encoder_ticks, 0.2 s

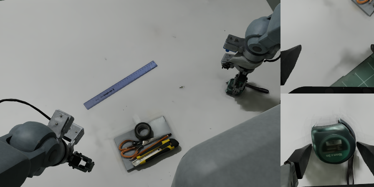R joints 9 53 -115 63 91 -22 -10, 405 -372 30, 0 0 -100, 65 -76 0, 72. L joints -18 -29 101 -105 -70 31 -2, 357 240 174, 15 -21 -97, -80 -60 0, 101. Camera 2 215 1124, 42 -21 -88, -44 -90 0
2147,2652,739,2764,3086,1800,1937,72,1839,1715,3192,856,1250,2397,2025,101

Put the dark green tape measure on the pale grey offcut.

2145,2654,739,2760,3087,1798,1935,50,1839,1715,3192,856,1250,2397,2025,101
